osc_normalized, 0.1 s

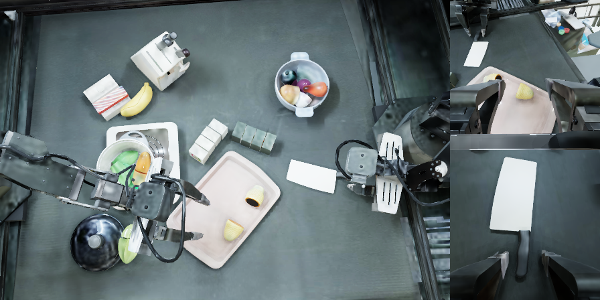R -58 -312 16, 20 40 -89, 96 -25 10, 37. L -137 9 153, -25 -83 -50, -96 29 -1, 48. Camera -213 -29 798, 29 -2 -96, -8 -100 -1

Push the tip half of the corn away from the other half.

[-0.006, -0.014, 0.106, 0.000, 0.000, 0.000, -0.20, 0.000, 0.000, 0.000, 0.000, 0.000, 0.000, -0.50]
